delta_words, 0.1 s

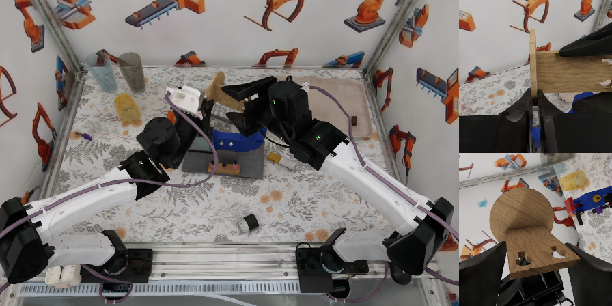R 16 602 481, -52 35 78, 16 93 -32, 68. L -37 613 488, 43 -10 90, 90 -1 -43, 5. Camera 954, 2 87 49, 100 -2 0

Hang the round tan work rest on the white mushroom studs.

R right 29 down 7 near 33 tipaway 1 ccw 5 tipright 9 close 2 L right 4 down 28 near 2 tipaway 5 ccw 3 tipleft 13 close 5
